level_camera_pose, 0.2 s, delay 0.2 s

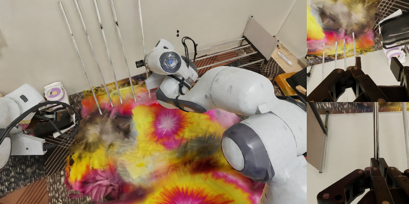R -40 736 708, -26 69 68, -94 -3 -33, 8. L -358 633 356, 3 88 47, -100 3 1, 50. Camera 1009, -1 84 55, 100 1 0
R490684427474569568406497467008 L411658339503588547400503501050

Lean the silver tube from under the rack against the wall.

R483688438473566570407500465000
